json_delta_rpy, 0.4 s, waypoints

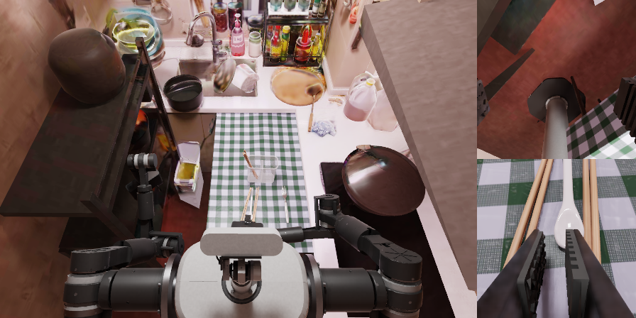R 396 -32 31, 71 -6 -71, -8 -100 1, 12. L 479 424 147, 1 0 -100, 65 -76 1, 80. Camera -132 1 1359, 56 1 -83, 0 -100 -1

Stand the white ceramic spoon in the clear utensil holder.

{"right": {"position": {"x": -2.0, "y": -1.6, "z": -11.6}, "rotation": {"roll": 0.2, "pitch": 0.2, "yaw": -0.2}, "grip": 0.40}}
